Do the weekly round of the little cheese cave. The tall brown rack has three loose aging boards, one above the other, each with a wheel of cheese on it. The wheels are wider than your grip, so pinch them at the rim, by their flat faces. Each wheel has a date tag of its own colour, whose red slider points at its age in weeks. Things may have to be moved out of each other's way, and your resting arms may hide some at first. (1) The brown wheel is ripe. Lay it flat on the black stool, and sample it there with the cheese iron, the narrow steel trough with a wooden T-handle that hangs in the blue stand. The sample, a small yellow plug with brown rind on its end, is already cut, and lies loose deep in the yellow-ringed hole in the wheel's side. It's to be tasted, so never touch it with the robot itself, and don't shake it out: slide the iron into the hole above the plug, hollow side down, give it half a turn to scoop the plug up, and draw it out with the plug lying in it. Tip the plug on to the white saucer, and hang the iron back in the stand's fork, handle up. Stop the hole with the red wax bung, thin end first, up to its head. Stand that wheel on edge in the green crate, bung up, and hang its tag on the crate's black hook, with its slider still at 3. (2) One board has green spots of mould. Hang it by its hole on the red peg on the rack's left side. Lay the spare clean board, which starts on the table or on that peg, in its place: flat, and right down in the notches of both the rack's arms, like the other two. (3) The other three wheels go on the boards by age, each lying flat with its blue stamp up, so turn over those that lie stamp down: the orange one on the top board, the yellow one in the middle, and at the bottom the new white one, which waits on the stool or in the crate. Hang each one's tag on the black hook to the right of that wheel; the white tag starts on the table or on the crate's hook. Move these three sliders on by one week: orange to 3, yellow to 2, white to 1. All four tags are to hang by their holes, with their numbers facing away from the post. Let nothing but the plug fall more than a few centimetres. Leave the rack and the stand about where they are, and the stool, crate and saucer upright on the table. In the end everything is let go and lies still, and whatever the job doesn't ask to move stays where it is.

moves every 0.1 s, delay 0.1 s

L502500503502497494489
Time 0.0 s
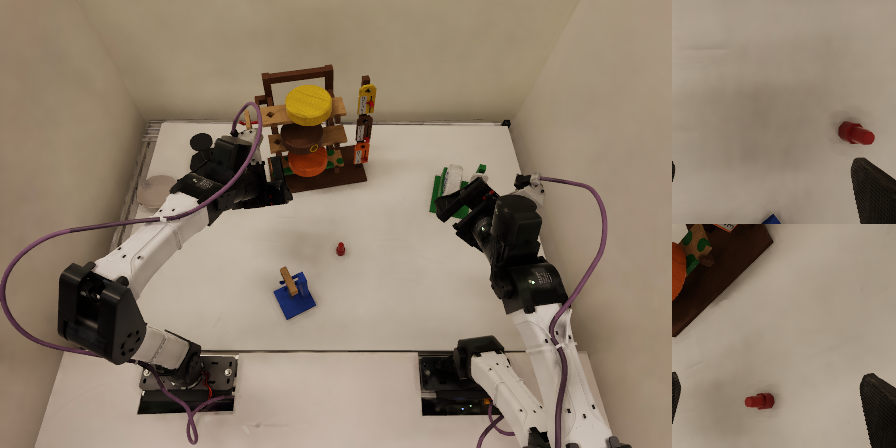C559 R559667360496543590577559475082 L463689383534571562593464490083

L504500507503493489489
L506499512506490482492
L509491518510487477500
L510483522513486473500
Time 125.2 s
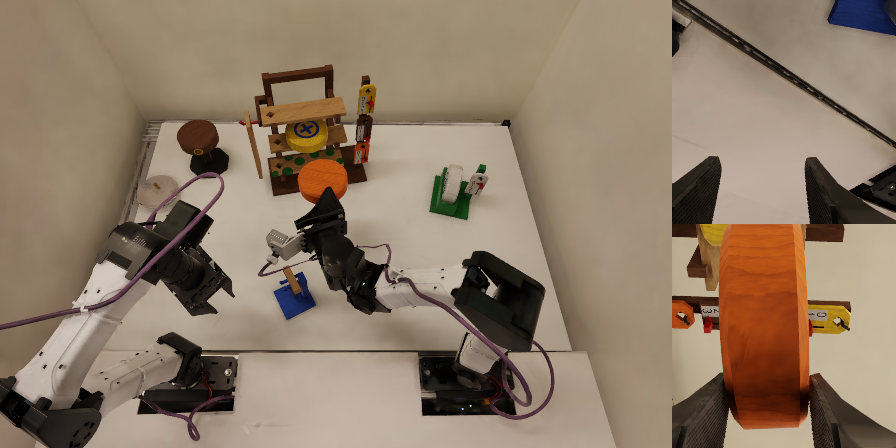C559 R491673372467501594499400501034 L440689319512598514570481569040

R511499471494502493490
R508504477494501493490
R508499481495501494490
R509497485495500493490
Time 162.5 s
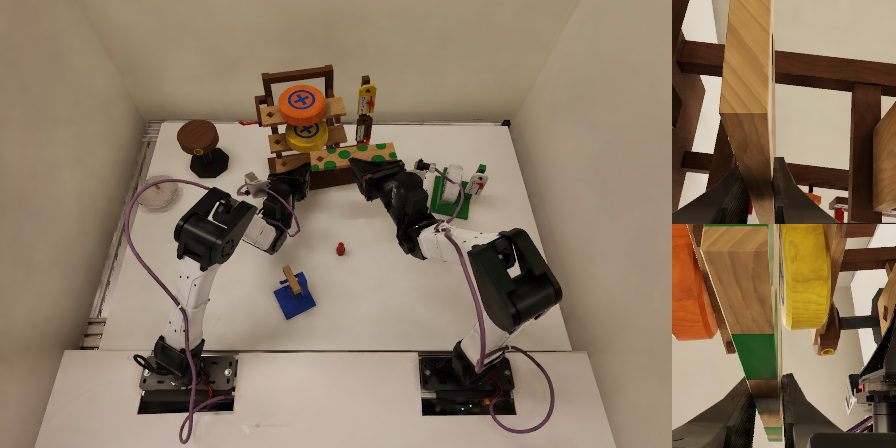C559 R510681402464511593504599490010 L477716425512509599495401510010

L492509504498498501491
L492512504498498502491
L491510503498498502491
L491507503
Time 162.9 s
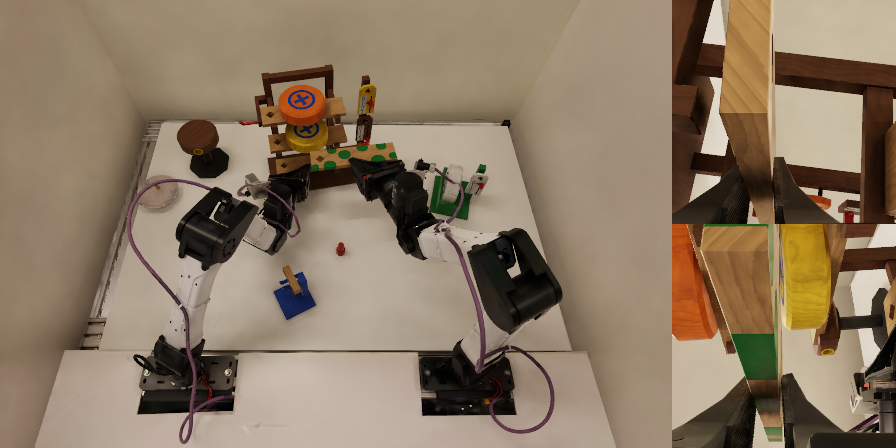C559 R510681402464511593504599490010 L477718425512510599496401511010

L491503503
L491503503
L491503503
L491503503
L492502503
L495502501
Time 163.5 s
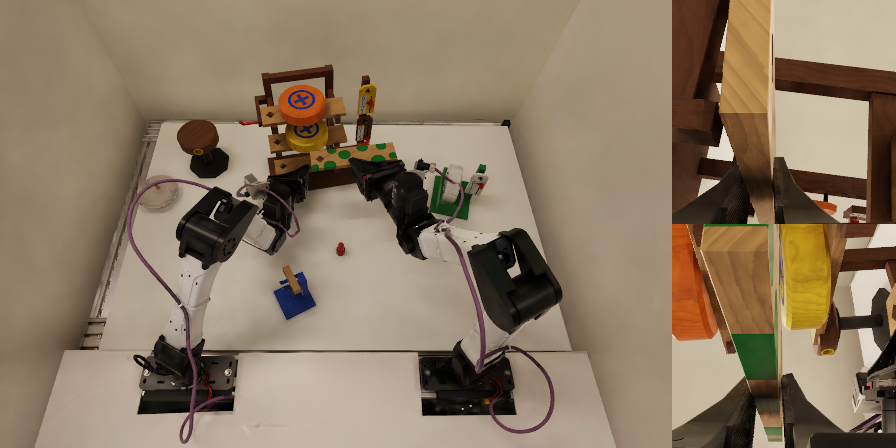C559 R510681402464511593504599490010 L476718426510511599496401511010

L499503500
L501503499
L501502499
L501502499
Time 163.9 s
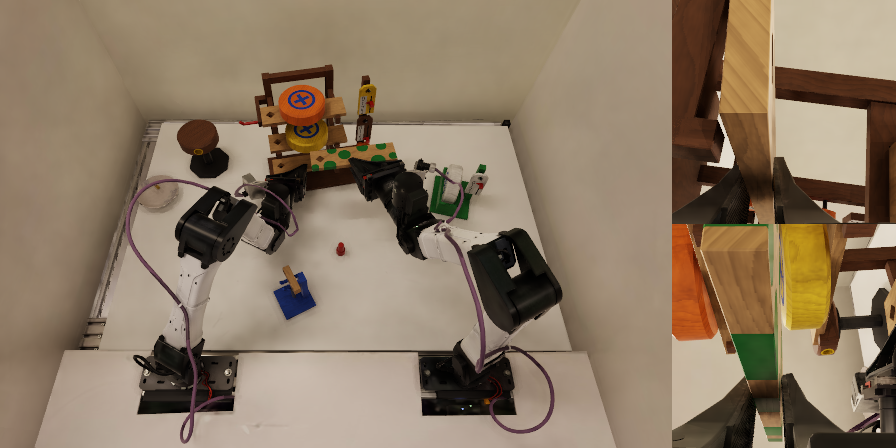C559 R510681402464511593504599490010 L475718426510511599496401511010

L501502499
L501502499
L501502499
L501502499
L501502499
L501502499
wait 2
L500501502
L500501504
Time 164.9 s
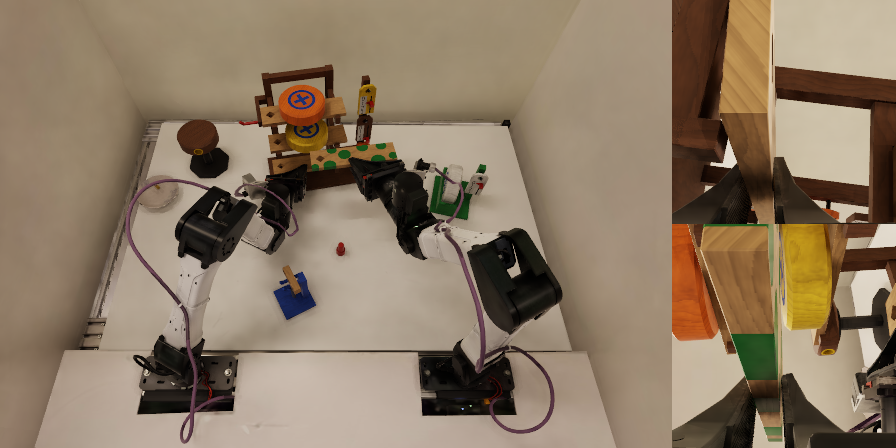C559 R510680402464511593504599490010 L475719426510511599497401512010

L499500506501499499491
L498500508
L498499507
L498499505
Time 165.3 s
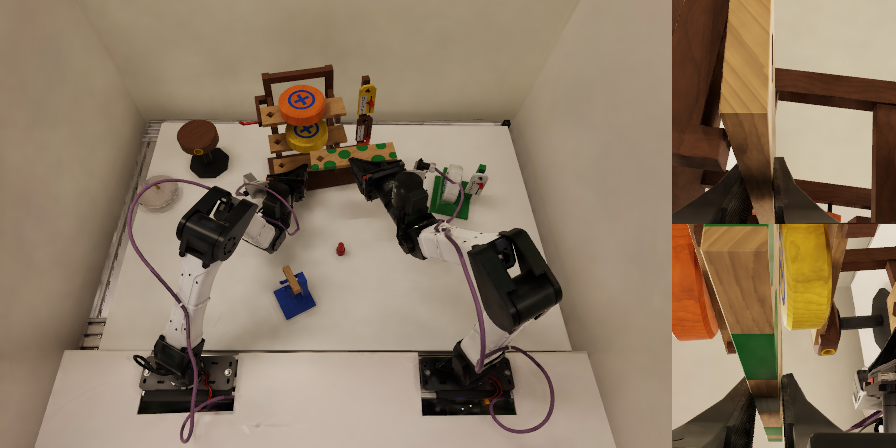C559 R510680402464511593504599490010 L476719427510511599496401511010

L497500503503499500491
L497500502505499500491
L497501502507499501491
L497501501509499501491
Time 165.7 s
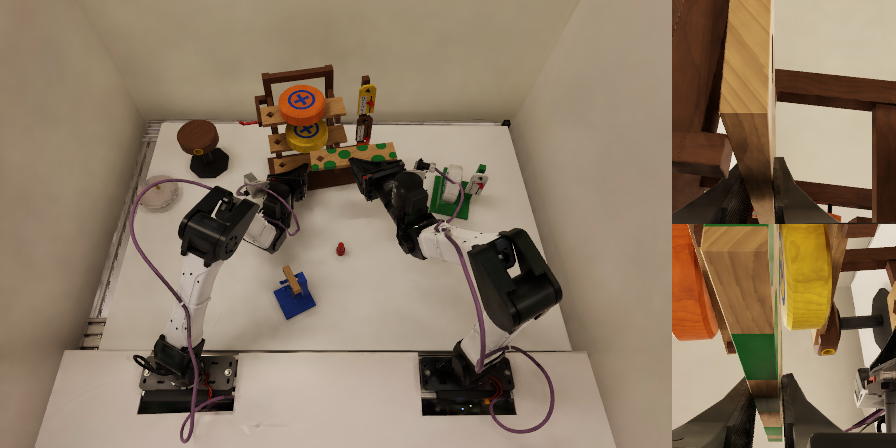C559 R510680402464511593504599490010 L476719427510509599496400509010

L497502501509499501491
L497503500508499502491
L497502500506499503491
L497501501503499503491
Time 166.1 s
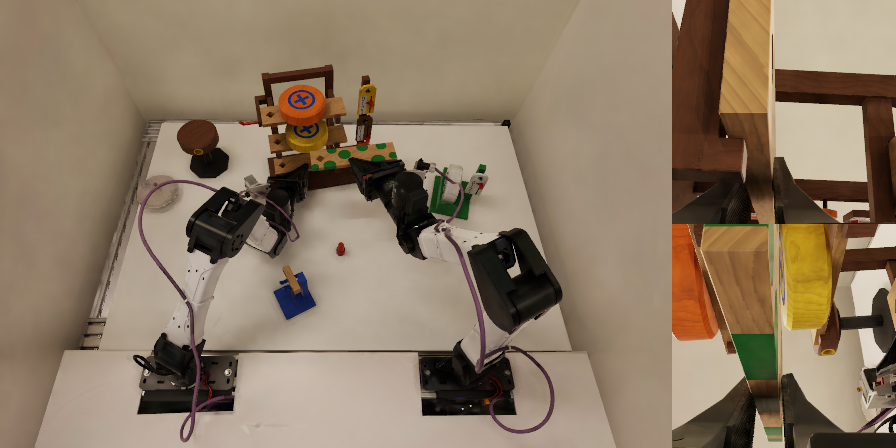C559 R510680402464511593504599490010 L476719428510500599495400501010

L496502501501499503491
L497502501
L497502501
L497503501
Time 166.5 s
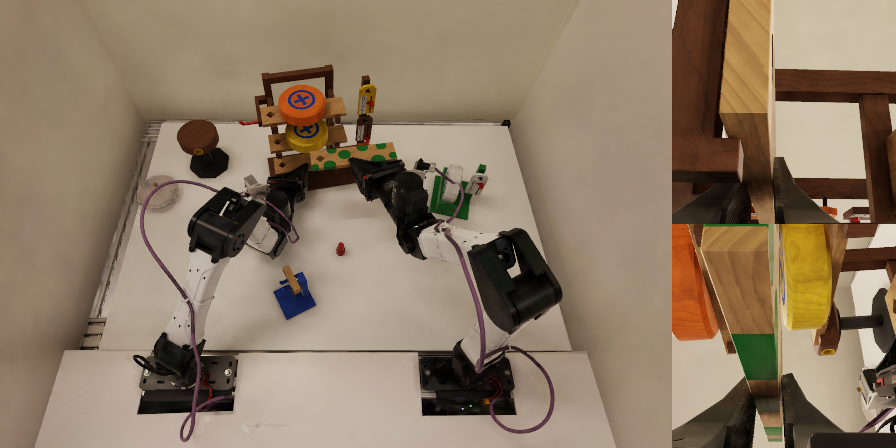C559 R510680402464511593504599490010 L476719427510499599497400499010

L497503501
L497503501
L497503501
L497504501
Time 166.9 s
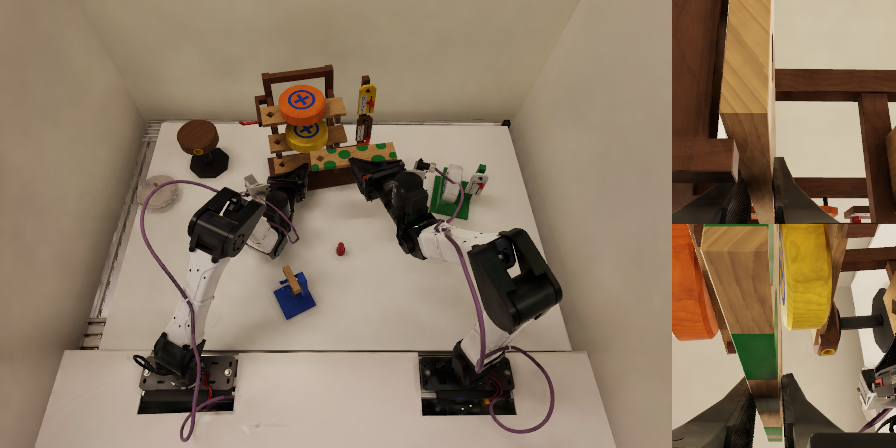C559 R510680402464511593504599490010 L475719428510498599497400498010

L497503501
L498503500
L498503500
L498503501
L498503500
L498503500
L498503500
L498503500
L498503500
L498503500
L499503500
L499503500
L499503500
L499503500
L499503500
L499500499497500499491
L499498498495500499491
L498495496492500498491
L498492495490500499491
L497493494489500499491
L498494494490500498491
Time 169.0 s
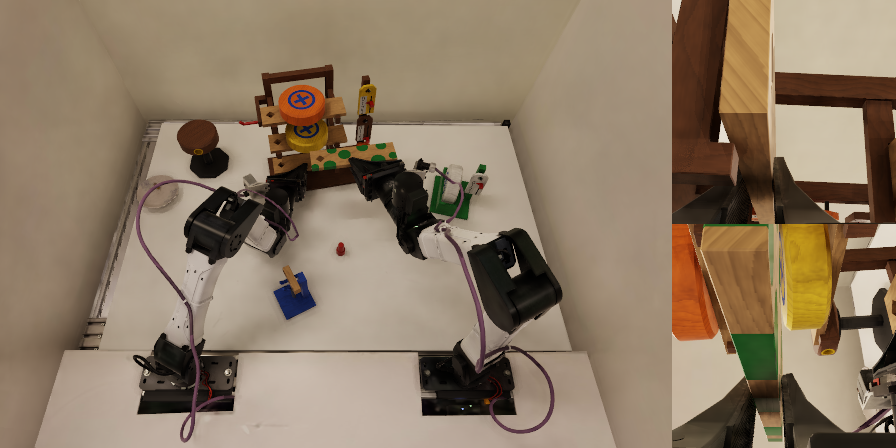C559 R510680402464511593504599490010 L475719427510504599497400504010

L500498495493500498491
L502501495495500498491
L502501495497500499491
L502500495
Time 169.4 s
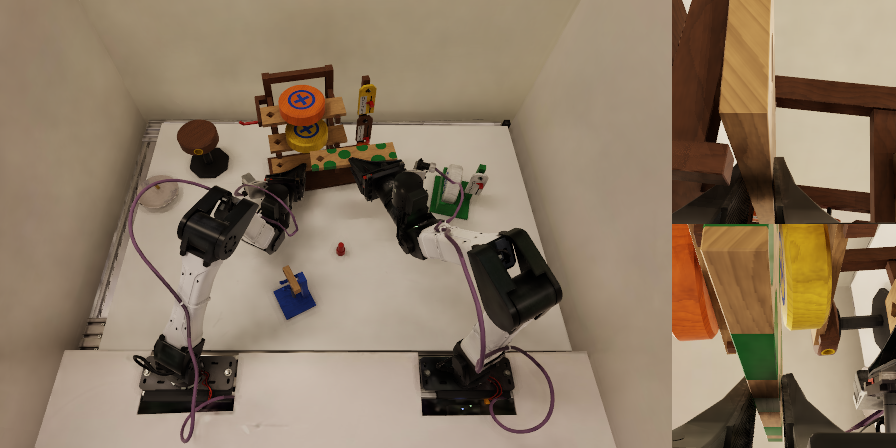C559 R510680402464511593504599490010 L474719427509509599496401510010

L502500495
L501500495
L502500495
L501500495
L502500496
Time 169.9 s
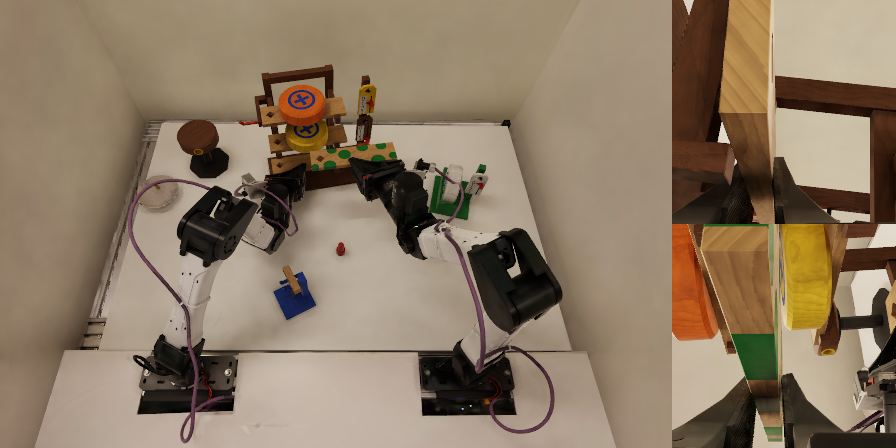C559 R510680402464511593504599490010 L474719427509510599496401510010

L502500497
L503500498
L503500498
L503500498
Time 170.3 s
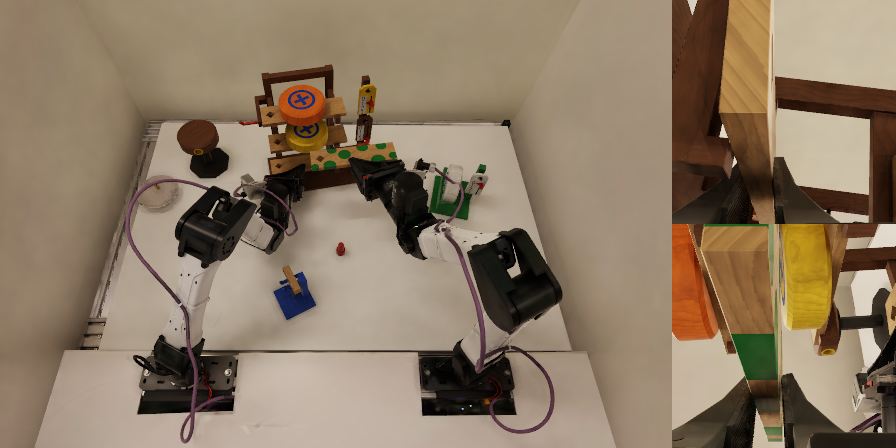C559 R510680402464511593504599490010 L474719427508511599496401511010

L503500499
L503500499
L503500499
L502500499
hold
L501500502
L500500504
L500500506501501499491
L501500508
L501500508
L501500508
L501501507504500500491
L501501507506500501491
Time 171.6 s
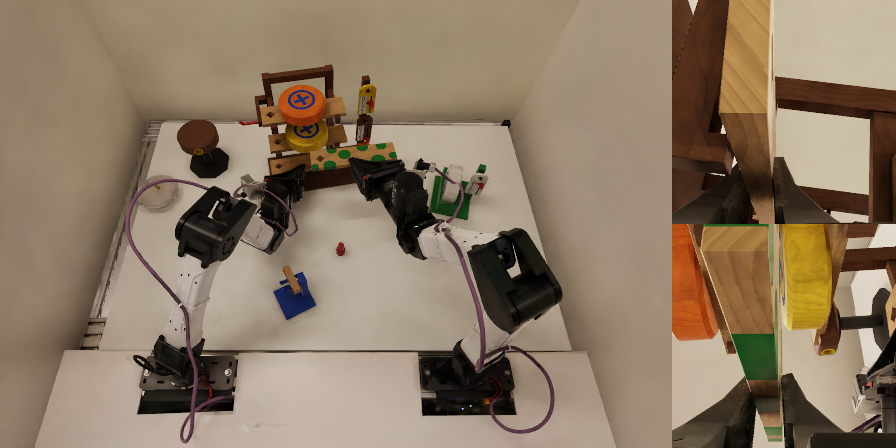C559 R510680402464511593504599490010 L474719426508511599496401512010

L500502506508500501491
L499502504510500501491
L499503503510500501491
L499503503510500501491
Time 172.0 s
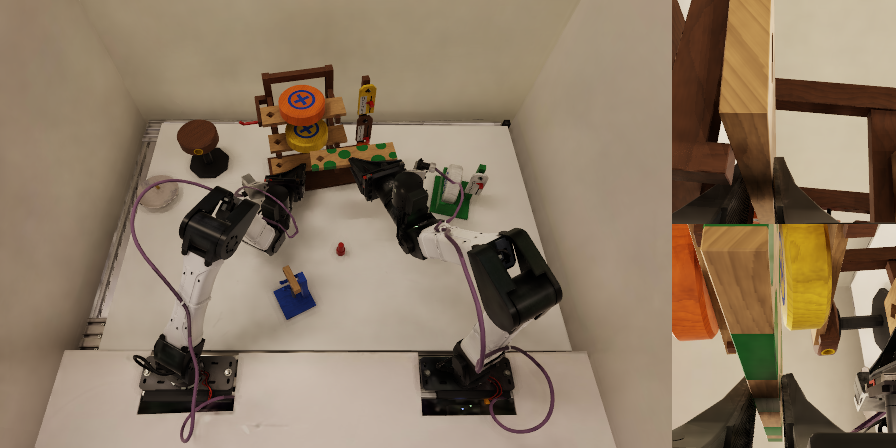C559 R510680402464511593504599490010 L474719427508506599498400507010

L499502502508500500491
L499501502506500501491
L499501502504500500491
L499500502503500500491
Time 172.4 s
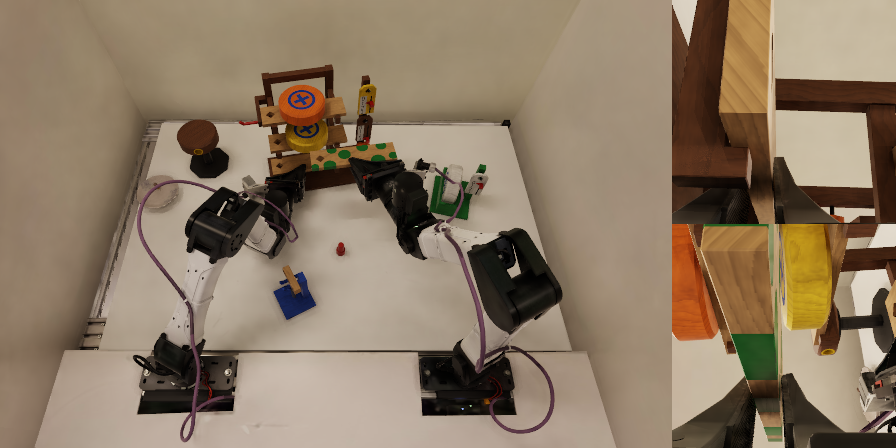C559 R510680402464511593504599490010 L474720427508501600498400502010

L499500502503500500491
L499500502503500500491
L499500502
L499500502
